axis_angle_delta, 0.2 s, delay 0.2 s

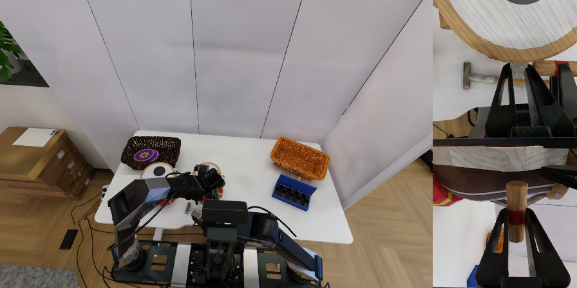R 247 16 130, 99 9 -11, 11 2 99, 17. L 258 68 156, 48 -8 -87, -6 -100 5, 15. Camera -130 13 928, 65 2 -76, 6 -100 2

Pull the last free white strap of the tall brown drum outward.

right position: 0.6 0.9 0.0; rotation: -0.63 0.02 0.77 0.8; gripper: 0.3
left position: -0.3 0.2 -0.2; rotation: 0.23 0.94 -0.25 1.1; gripper: 0.0
